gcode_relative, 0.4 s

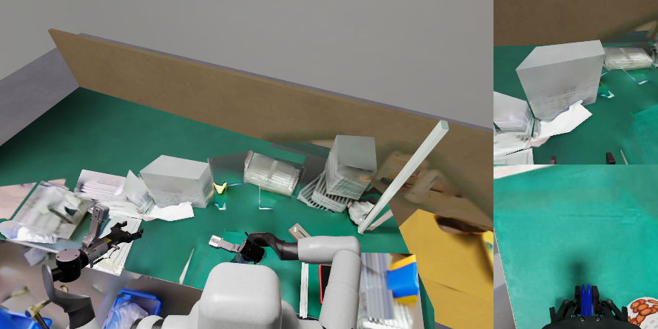R 319 53 42, 12 31 -94, 93 -37 0, 15. L 358 429 283, 75 -32 -58, -37 -93 3, 71. Camera -59 -8 1217, 62 1 -78, 3 -100 1

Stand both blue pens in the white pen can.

T1 G91 G1 X2.2 Y-4.2 Z12.8 A5.4 B-2.8 C-1.1 S0.0
